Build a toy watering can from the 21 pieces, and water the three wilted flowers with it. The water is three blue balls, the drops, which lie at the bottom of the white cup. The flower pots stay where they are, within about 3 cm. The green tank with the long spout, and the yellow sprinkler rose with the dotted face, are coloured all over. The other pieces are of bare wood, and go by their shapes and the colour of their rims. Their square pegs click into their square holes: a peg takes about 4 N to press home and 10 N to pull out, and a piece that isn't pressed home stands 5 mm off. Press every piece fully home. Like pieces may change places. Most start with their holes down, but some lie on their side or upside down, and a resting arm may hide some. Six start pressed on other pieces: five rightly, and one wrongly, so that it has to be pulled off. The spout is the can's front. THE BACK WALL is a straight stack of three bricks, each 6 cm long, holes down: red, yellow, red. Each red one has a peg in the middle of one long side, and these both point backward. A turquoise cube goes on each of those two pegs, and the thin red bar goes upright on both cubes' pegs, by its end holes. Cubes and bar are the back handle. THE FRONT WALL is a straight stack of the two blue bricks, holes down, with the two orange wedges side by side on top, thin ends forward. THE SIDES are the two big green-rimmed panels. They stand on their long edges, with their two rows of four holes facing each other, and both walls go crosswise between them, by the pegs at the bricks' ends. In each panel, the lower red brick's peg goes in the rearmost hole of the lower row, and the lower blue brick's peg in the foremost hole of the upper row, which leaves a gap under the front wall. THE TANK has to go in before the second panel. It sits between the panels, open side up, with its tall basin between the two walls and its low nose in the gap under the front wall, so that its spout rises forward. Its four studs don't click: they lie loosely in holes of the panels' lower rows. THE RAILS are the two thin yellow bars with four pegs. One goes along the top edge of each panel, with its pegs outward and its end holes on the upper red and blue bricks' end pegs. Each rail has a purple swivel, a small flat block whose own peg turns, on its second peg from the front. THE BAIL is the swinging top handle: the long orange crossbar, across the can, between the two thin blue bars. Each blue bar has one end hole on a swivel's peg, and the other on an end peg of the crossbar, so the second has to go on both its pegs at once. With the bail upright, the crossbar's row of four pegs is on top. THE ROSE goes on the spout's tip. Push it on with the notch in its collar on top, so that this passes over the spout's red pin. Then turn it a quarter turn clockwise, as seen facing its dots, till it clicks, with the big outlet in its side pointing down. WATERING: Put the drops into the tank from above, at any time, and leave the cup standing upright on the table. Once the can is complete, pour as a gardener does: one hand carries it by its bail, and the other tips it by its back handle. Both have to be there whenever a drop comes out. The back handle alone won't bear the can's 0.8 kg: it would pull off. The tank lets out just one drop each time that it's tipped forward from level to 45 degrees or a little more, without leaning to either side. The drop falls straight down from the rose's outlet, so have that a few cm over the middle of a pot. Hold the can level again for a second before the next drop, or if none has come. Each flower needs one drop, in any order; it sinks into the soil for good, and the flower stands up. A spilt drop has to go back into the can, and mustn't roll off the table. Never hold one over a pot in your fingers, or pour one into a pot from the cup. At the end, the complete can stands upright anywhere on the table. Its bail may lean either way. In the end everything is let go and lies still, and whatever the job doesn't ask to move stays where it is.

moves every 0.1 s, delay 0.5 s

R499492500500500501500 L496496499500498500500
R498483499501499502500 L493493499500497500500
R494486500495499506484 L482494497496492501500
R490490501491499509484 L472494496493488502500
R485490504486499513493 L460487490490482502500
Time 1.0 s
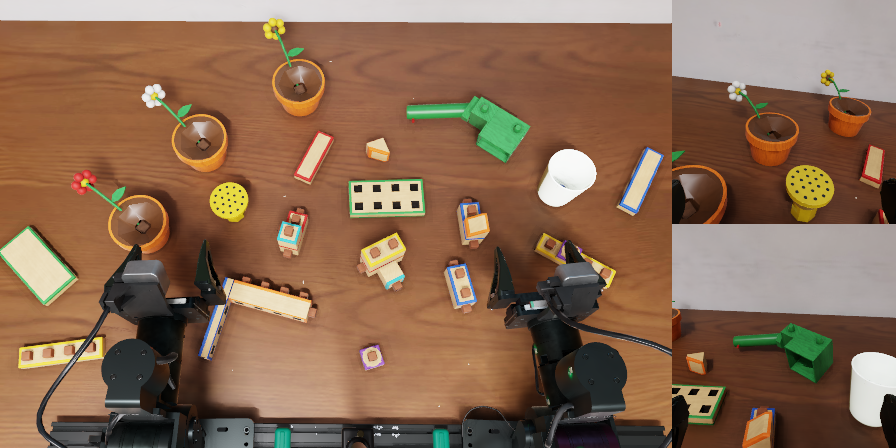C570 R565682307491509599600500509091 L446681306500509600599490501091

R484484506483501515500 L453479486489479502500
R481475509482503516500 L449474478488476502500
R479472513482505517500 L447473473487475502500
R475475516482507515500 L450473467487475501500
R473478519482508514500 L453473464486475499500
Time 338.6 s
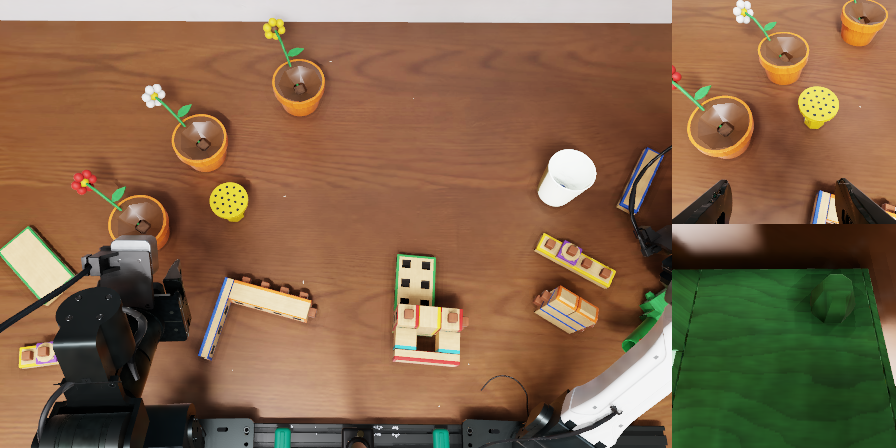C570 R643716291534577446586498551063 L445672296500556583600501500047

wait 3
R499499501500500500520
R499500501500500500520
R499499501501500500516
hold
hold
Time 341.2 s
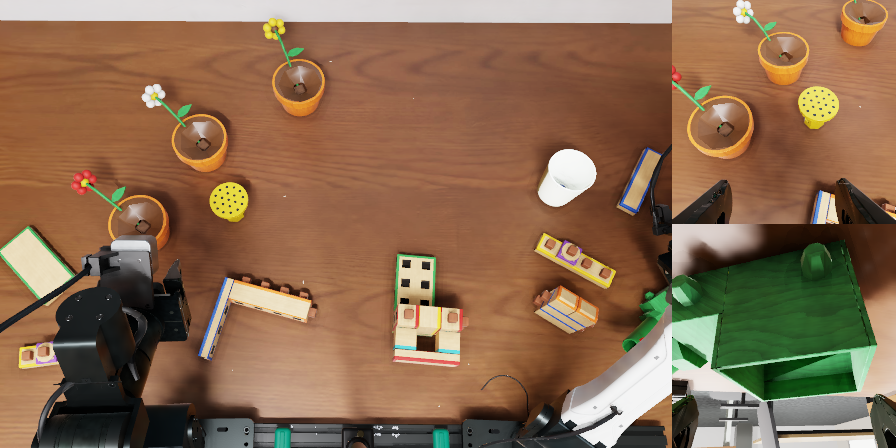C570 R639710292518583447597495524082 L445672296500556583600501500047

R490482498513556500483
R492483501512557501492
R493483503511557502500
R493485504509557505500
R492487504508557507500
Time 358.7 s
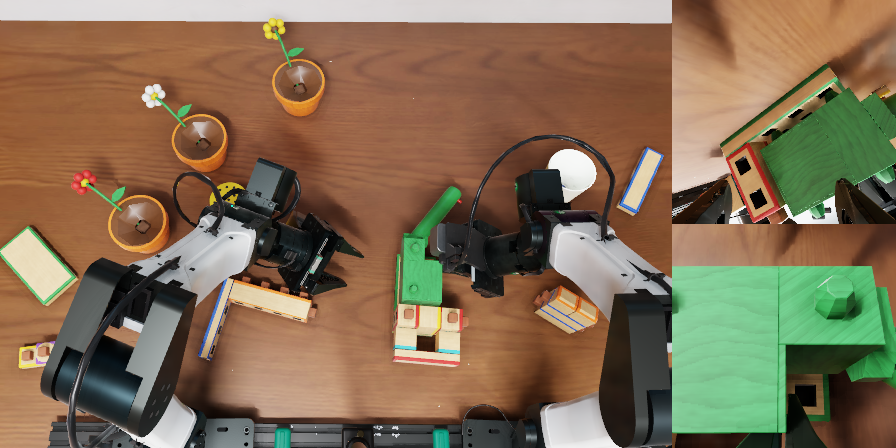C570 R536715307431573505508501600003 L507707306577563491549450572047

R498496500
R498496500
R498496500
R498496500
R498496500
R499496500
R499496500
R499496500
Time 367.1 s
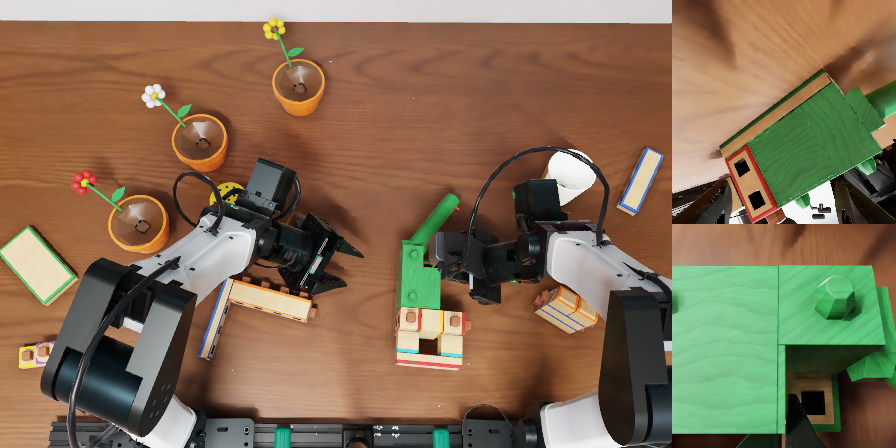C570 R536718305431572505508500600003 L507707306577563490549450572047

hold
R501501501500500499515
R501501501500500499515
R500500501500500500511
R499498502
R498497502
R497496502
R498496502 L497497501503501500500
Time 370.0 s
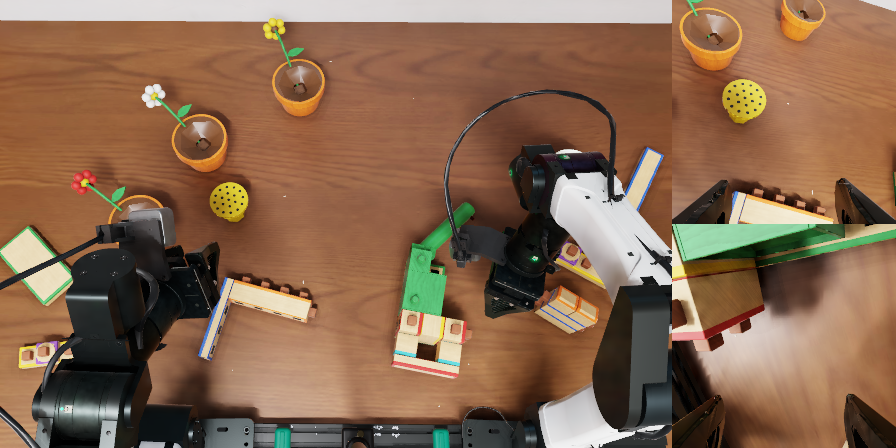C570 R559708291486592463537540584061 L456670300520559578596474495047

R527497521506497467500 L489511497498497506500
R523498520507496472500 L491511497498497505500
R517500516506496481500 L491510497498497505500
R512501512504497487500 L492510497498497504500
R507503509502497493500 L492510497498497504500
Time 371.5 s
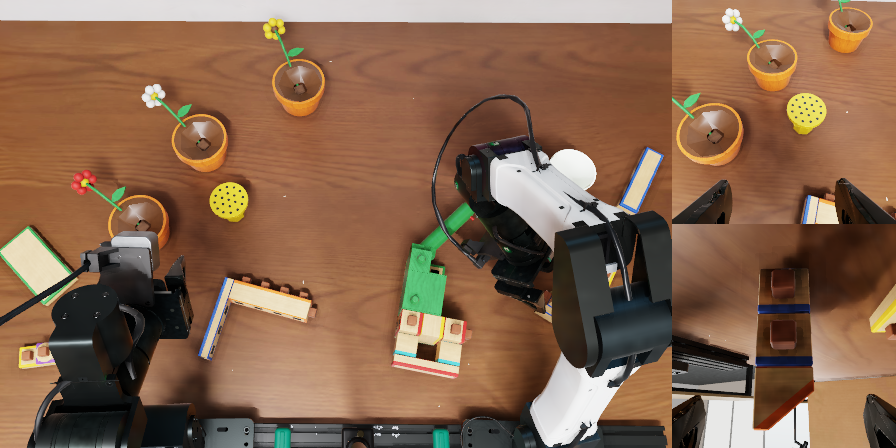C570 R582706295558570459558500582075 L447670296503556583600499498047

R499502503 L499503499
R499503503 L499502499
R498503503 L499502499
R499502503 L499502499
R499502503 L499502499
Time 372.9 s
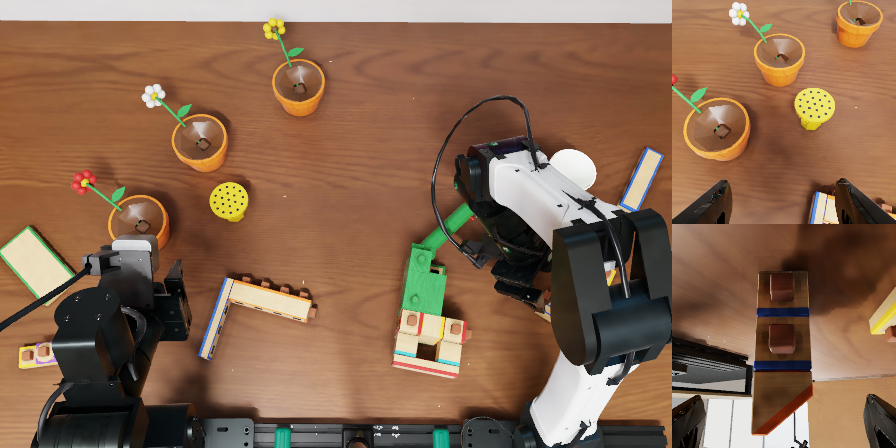C570 R582706295558570459558500582075 L446672296501556583600500499047

R499501503
R499501503
R500502502
R501503501501498500500
R504507498500497500500
R507510495499496499500
R510511493499496499500
R513511492499497500500
R514510492
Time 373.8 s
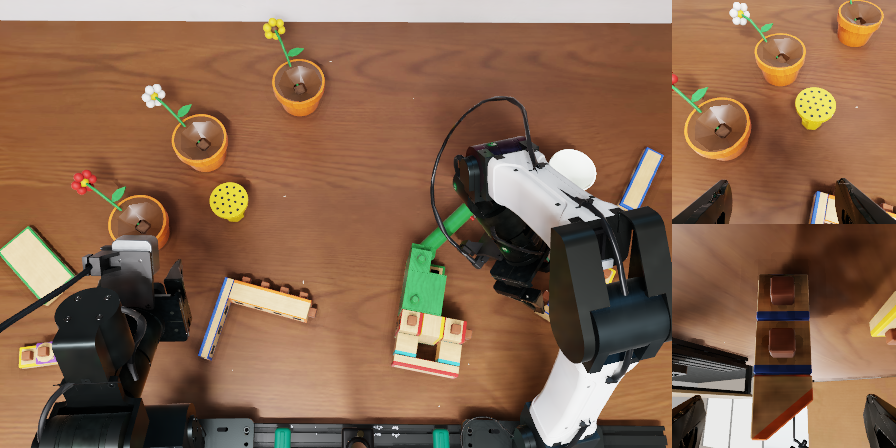C570 R582707295559570459558500582075 L446672296501556583600501499047

R515509493
R513507494
R511505495
R509502497
R508501498
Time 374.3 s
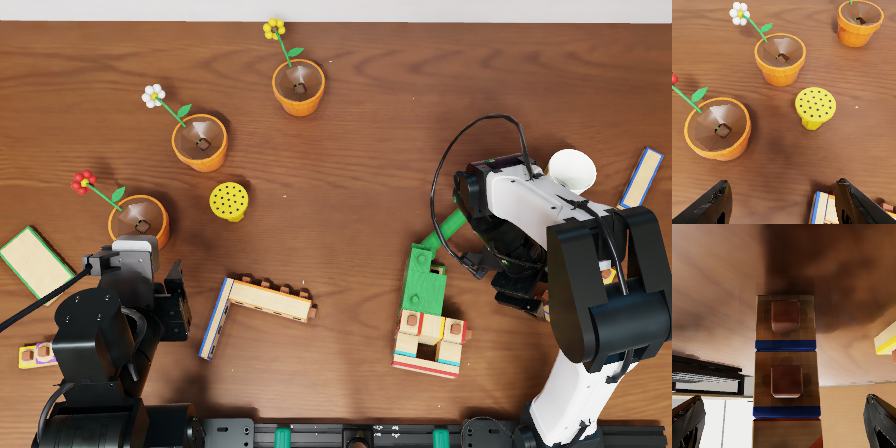C570 R584713293561569461555499584075 L446672296501556583600501499047

R506499499
R505498500
R504498501
R504497501
R503497501
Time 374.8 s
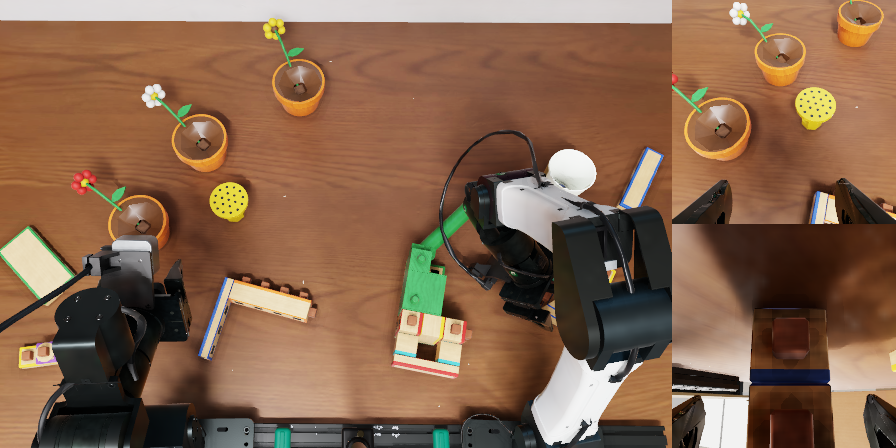C570 R588717290561569461554500584075 L446672296501556583600501499047

R503497501
R503497501
R503497501
R503497501
R502497501
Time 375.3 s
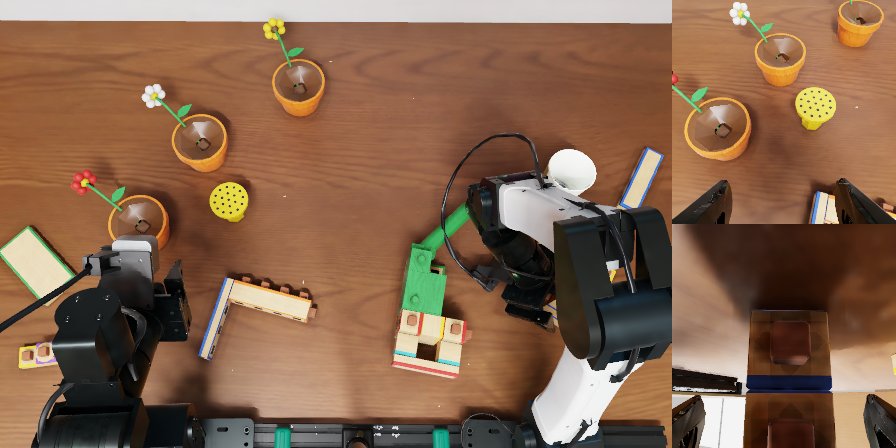C570 R589717290561569461554500584075 L446672296501556583600501499047

R501497501
hold
hold
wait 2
R500500500501500500460
R500500500501500500460
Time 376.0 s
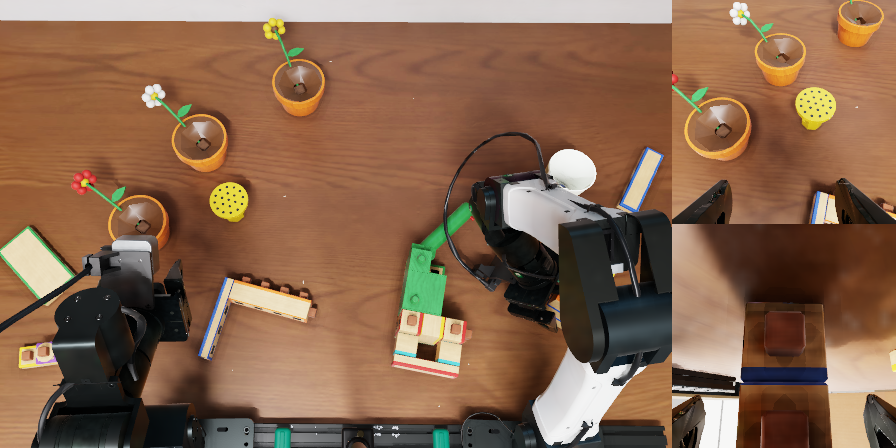C570 R589717290561569461554500584075 L446672296501556583600501499047

R500500500500500500460
R500500500500500500464
R500500500500500500469
R500500500500500500469
R500500500500500500469
hold
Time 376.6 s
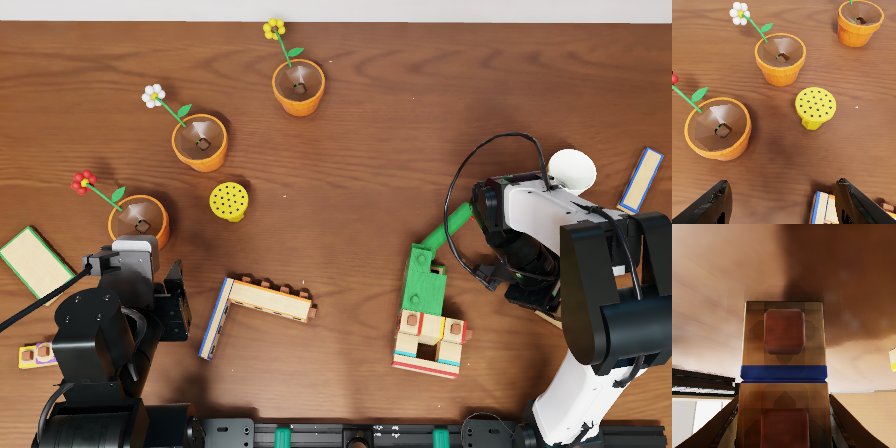C570 R590717290561570462554499584034 L446672296501556583600501499047

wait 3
R500497499 L503500503499501499500
R499495499499500500490 L506501506498502497500
R497491498499501503490 L517503513496506493500
R495487498498502505490 L527505520494509488500
R489485499499504511490 L544508527490513481500
R484486502500505516490 L556509530488516475500
R475489503502506525490 L567511530484518471500
R468492503502506532490 L573509528483518468500
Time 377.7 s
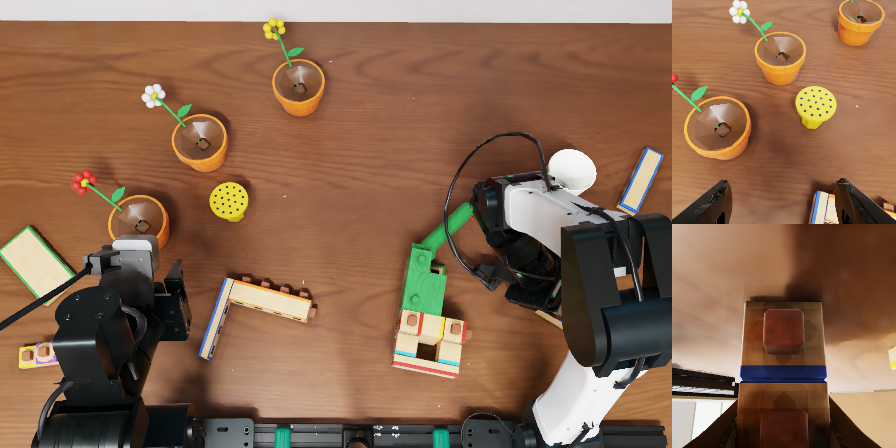C570 R590716290561570462554500584032 L446672296501557582600500498047

R461492506503504538490 L579510523481518467500
R456492509505503542490 L580512517478517467500
R453488513508501544490 L580516509475517468500
R451483517510499545490 L580516504473516469500
R451477522514497544490 L578519496471515470500
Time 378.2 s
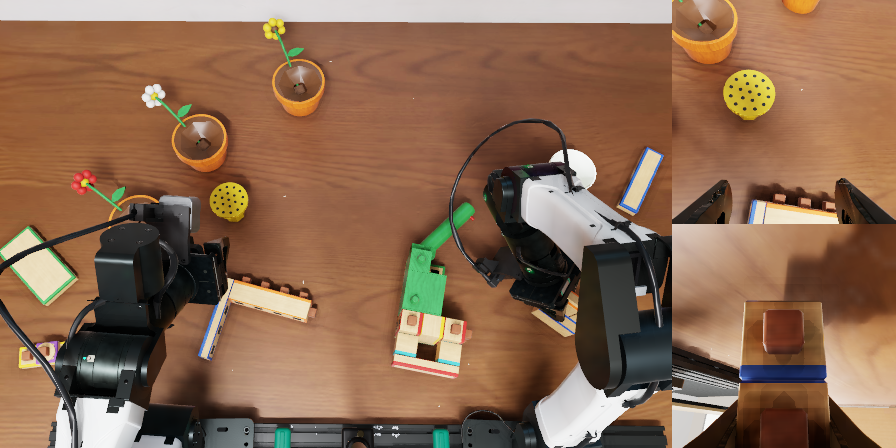C570 R586711288547578458558509581032 L461681307527569568596478484047

R451472524517496544490 L576522490469514472500
R453465526520495543490 L568523484468513475500
R454459528523494543490 L562522480468512478500
R456453529526493541490 L550515481473510481500
R458449529528492540490 L541509483477509484500
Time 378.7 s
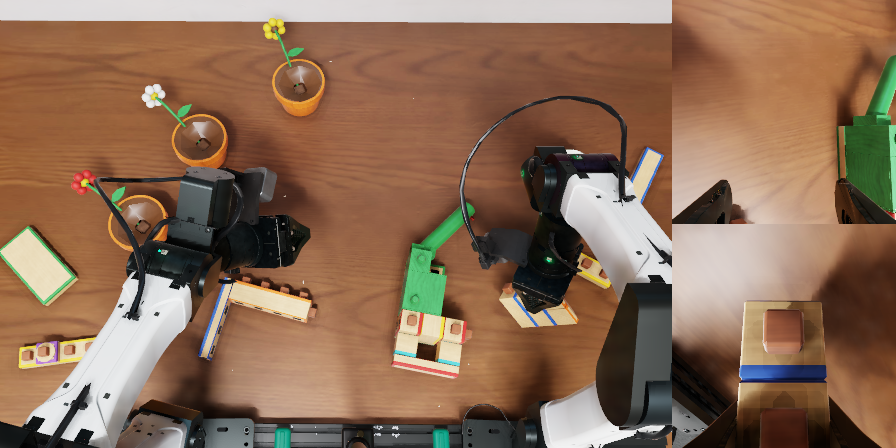C570 R571708292499594467551529581032 L491697313564570531576438481047

R463454529529492537490 L530500489484506487500
R468461528528493534490 L523495494490505490500
R474481523523494528490 L517490498494503492500
R478500516517495523490 L514490500496503494500
R482521506510496517490 L513491502498503495500
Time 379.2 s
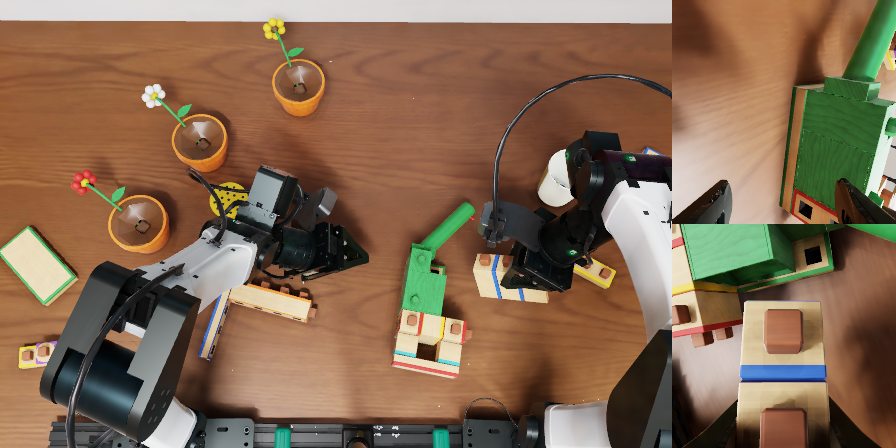C570 R559697300461591488535527590032 L509710307579561499561421498047

R485532501505497514490 L512492502498503495500
R487534497500498511490 L511493501498502495500
R489532495498499509490 L511493501498502496500
R490523496497500508490 L510493501498502496500
R491515497497500508490 L510493501498503496500
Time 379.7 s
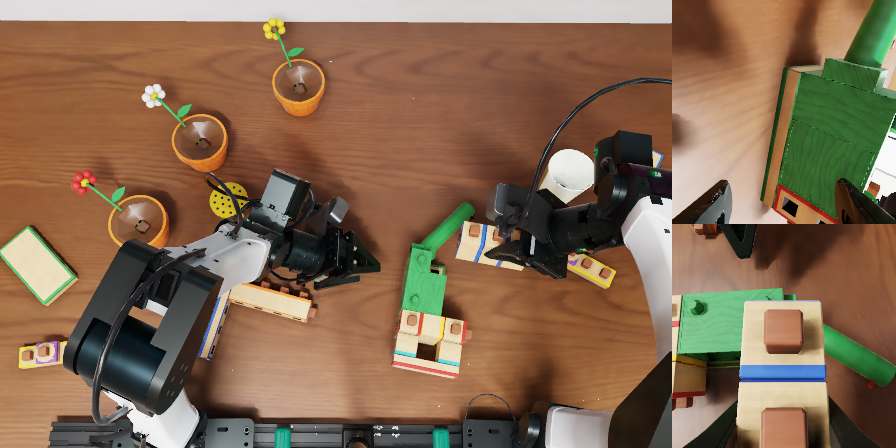C570 R551694310436576512522503597032 L513711304583556491556417505047

R491508499497500508490 L510494501498503496500
R491504499498500508490 L510493501499503496500
R492501500498500508490 L510494501499503496500
R492500500498500507490 L510494501499502496500
R492499501498500507490 L510494500498502496500
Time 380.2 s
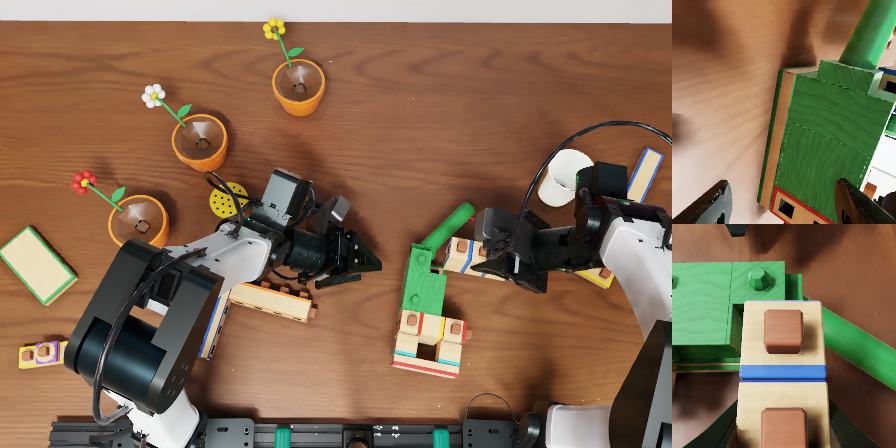C570 R550707309434574513521501598032 L513711304583555490556417505047

R492499501498500507490 L509494500498503496500
R492499501498500507490 L509494500498503496500
R492499501498500507490 L509494500499503496500
R492499501499500507490 L509494500499503496500
R492499501498500507490 L509494500499503496500
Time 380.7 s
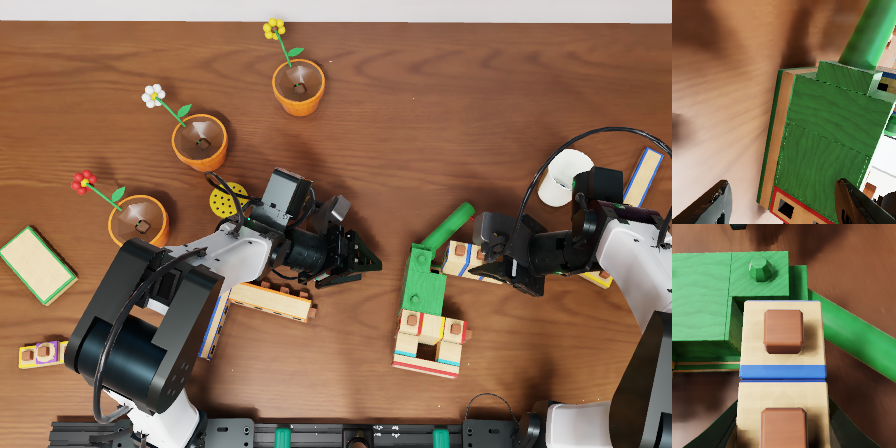C570 R550708308433573513521502598032 L514711304583555490556417505047

R493498500499500506490 L509494500498503496500
R493498500499500506490 L509494500498503496500
R494497500499500505490 L508495500499502497500
R494497500499500505490 L507495500499502497500
R494498500499500505490 L507496500499502498500
R494498500499500505490 L507496500499502498500
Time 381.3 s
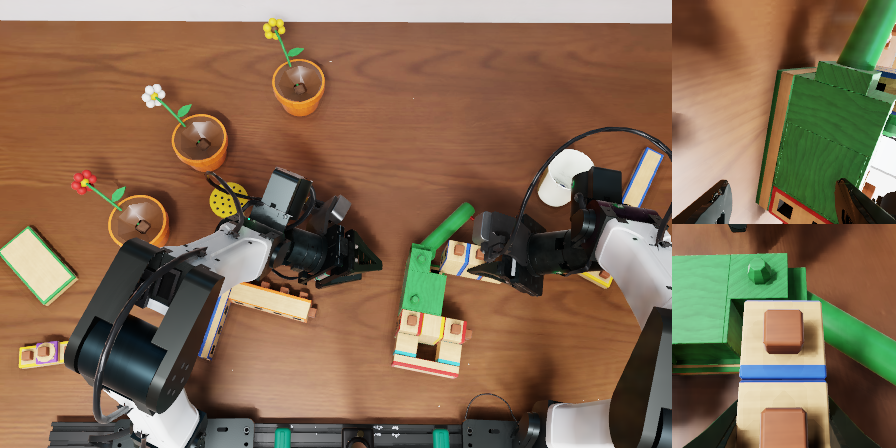C570 R549709308432572513521503598032 L514711305583554490555417505047

R494498500499500505490 L507496501499502498500
R494498500499500505490 L507496501499502498500
R495498500499500505490 L506496501499501497500
R495498500499500504490 L506496500
R497499500 L506496500
R498499500 L506497500
R498499500 L506497500
R498499500 L506497499
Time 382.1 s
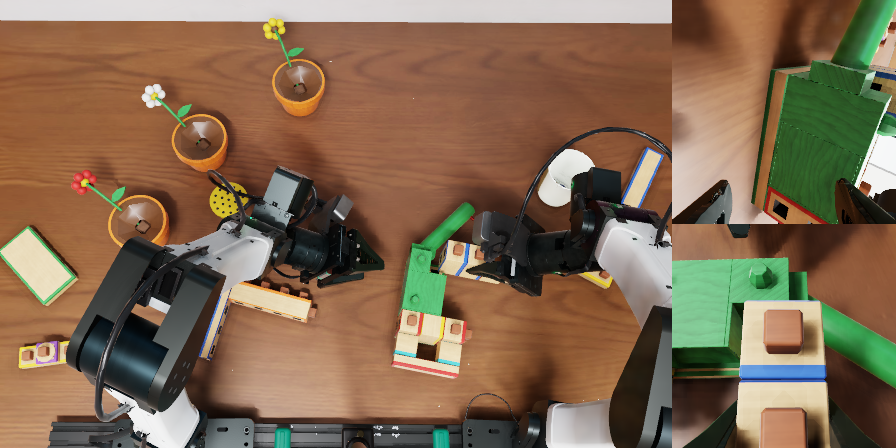C570 R549708308431571513521503598032 L514711305584554489555416505047

L506497499
L506497499
L506497499498502498500
L505497499498502498500
L505497500
L504497501
L504497501
L504497501
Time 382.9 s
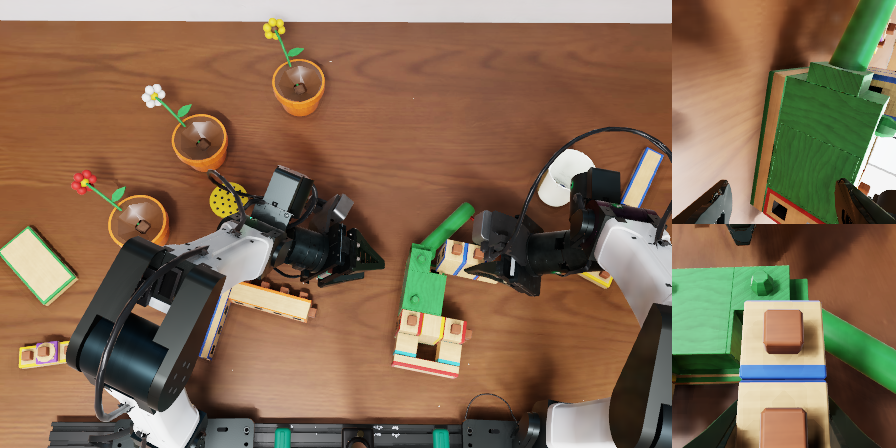C570 R548708308429570512521504598032 L515710305584554490554416505047

R500502500 L504497501
R501503498501499500490 L504497501
R501506496 L504497500
R501509494503499501490 L502498500
R500510493
R499509493
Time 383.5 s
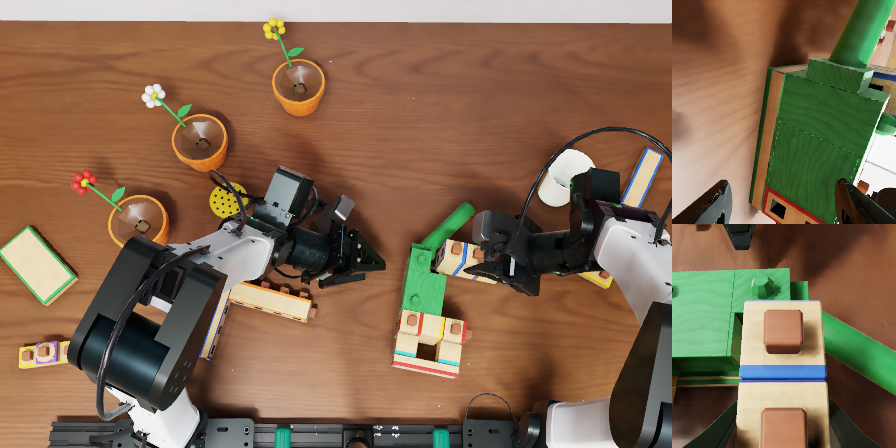C570 R548708308429569512521504598032 L515710304584553489554416505047

R496506495
R494504497
R493503499
R492501500
R493500500
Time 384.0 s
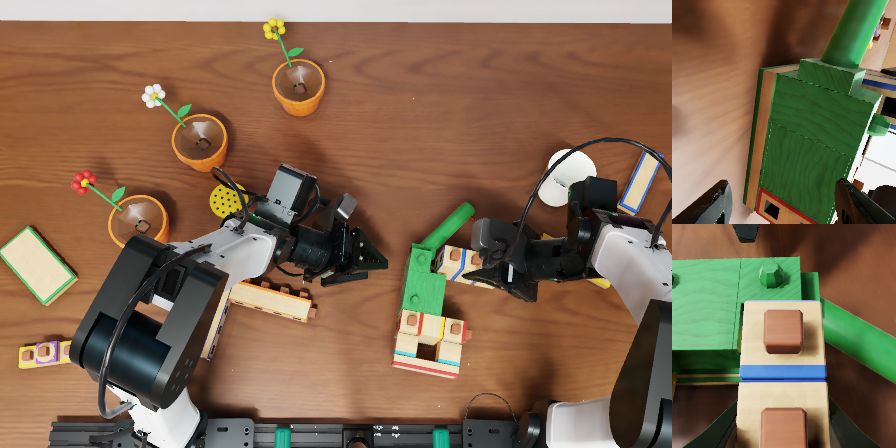C570 R547711306428568513520503598032 L516710305585552488553415505047

R494499499
R495499499
R496499498
R497499498
R497499498
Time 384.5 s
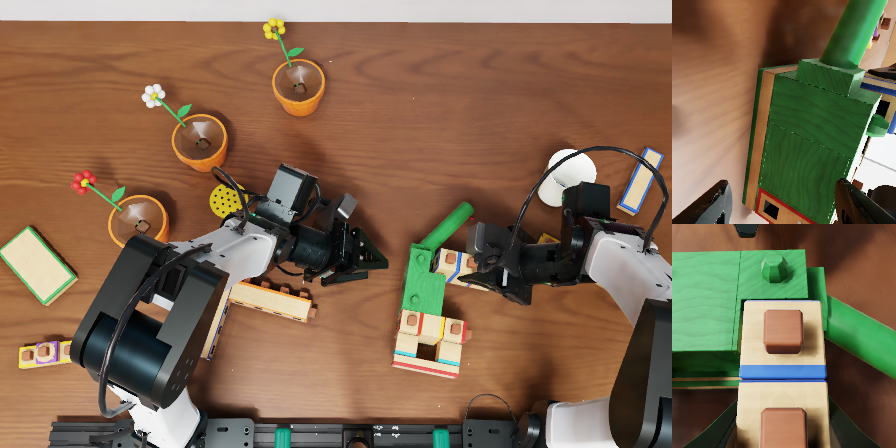C570 R546713307428568514521502598032 L516709305585552487553415505047

R497499499
R497499499
R497499499
R497499499
R497499499
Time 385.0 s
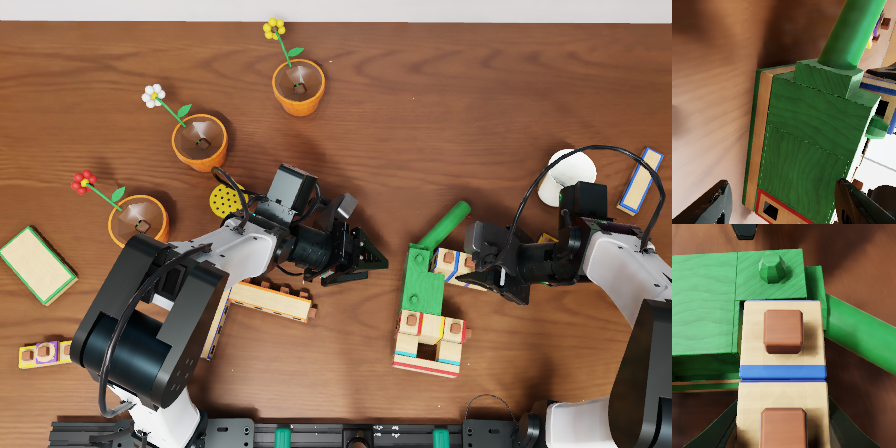C570 R546713307428568514521503598032 L516709305585552487553415505047

R498499498
R498499499
hold
R500498500
R500498500
R500498500
R500498500
R500498500
R500498500
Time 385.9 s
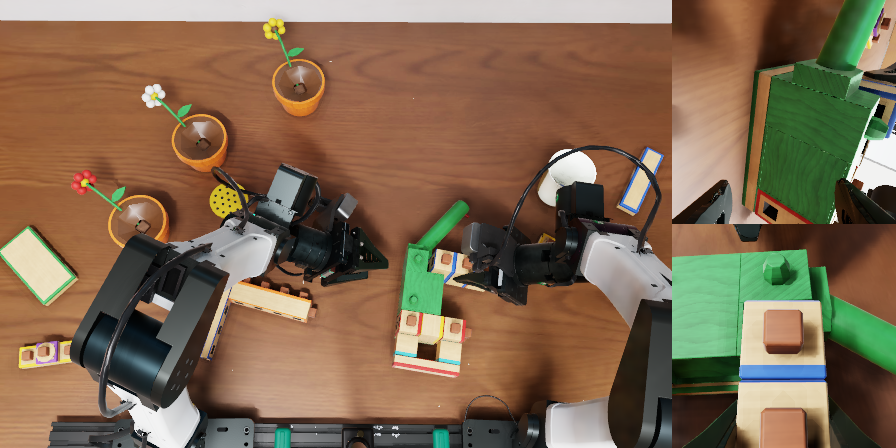C570 R545713306428568513520503598032 L516709305585552487553415505047

R500498500
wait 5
R498500501503498499490
R496500503505496499490
R497500503504496499490
R499500502503497499490
R500500502502498499490
R501500502
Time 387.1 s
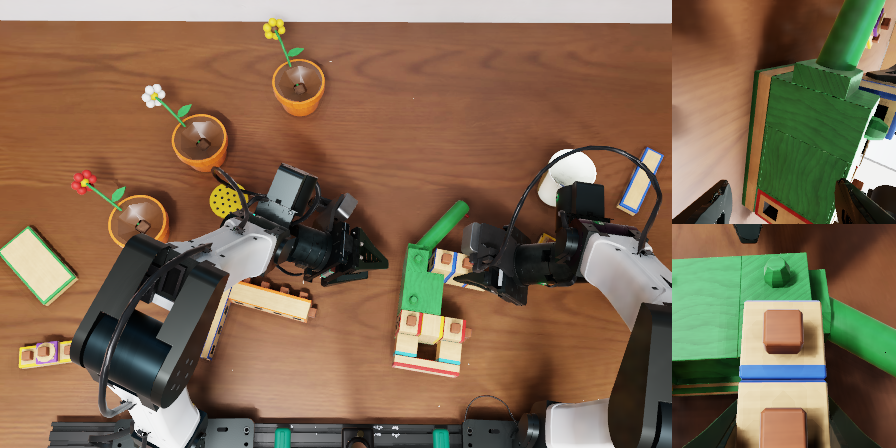C570 R545713307428568514520502598032 L516709305585552487553415505047

R501500502
R500500502
R501500502
hold
R501500502
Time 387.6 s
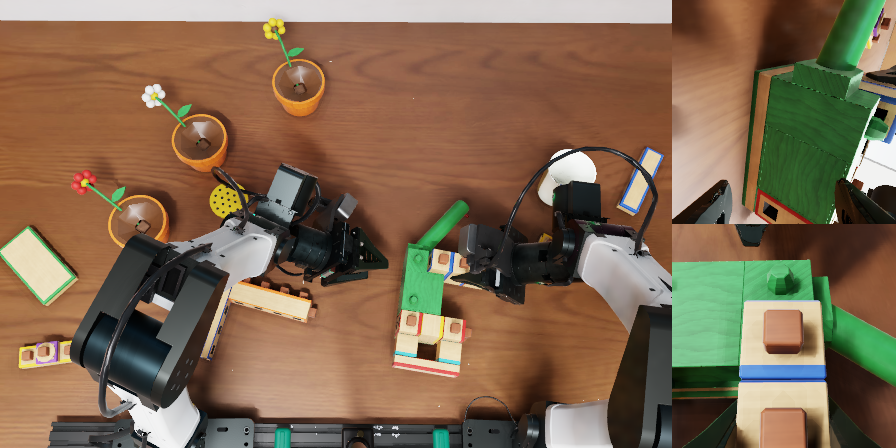C570 R544713307428568514518499598032 L516709305585552487553415505047

R501500502
R501500502
R501500502
R501500503
R501500502
R501500502
R501500503
R501500503
R501500503
R501500502
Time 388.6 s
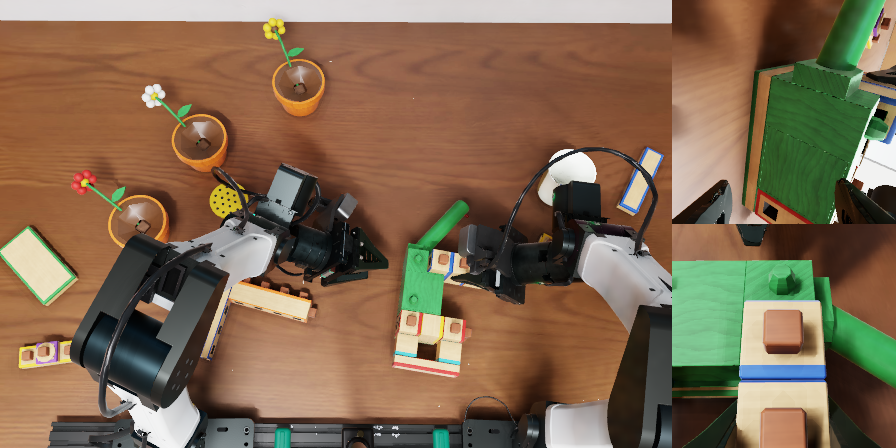C570 R544713307428568514517499598032 L516709305585552487553415505047

R501500502
R501500502
R501500503
R501500503
R501500503
R501500502
R501503502500500500490
R502505502498501500490
R502507500497501500490
R503509500496502500490
R504511500496502499490
R506512498495502499490
R509516498495502496490
R512518496494502493490
R511518496495502492490
R511518496495502492490
